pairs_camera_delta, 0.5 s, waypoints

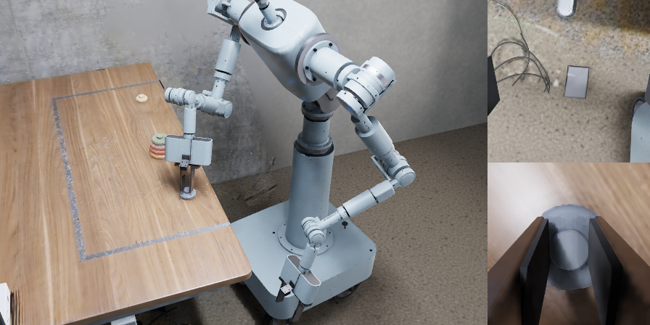R -194 85 1766, -6 96 28, -98 -11 15, 22. L 153 506 1802, -27 86 43, -49 -51 71, 88. Base. Camera 1154, 0 -80 -59

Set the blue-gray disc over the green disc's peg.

R: position x=-12 y=-62 z=-6 rotation rx=+0.3 ry=+0.9 rz=+0.7 grip=-11 | L: rotation rx=-0.1 ry=+0.0 rz=+0.0 | base forward=+0 left=+0 turn_left=+0.1
